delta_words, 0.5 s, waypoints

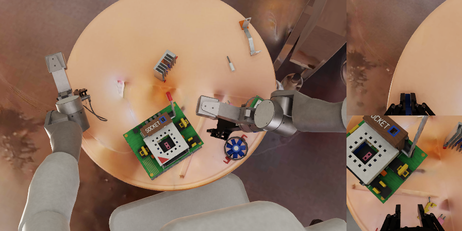R 109 1208 259, -49 87 12, 23 0 97, 31. L -295 1289 371, -16 86 48, 95 0 32, 9. Camera 1304, 0 97 23, 100 0 0

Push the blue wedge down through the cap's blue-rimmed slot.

R left 60 up 138 away 4 tipaway 21 ccw 3 tipright 1 close 17 L right 10 up 39 near 4 tipnear 2 cw 2 close 9
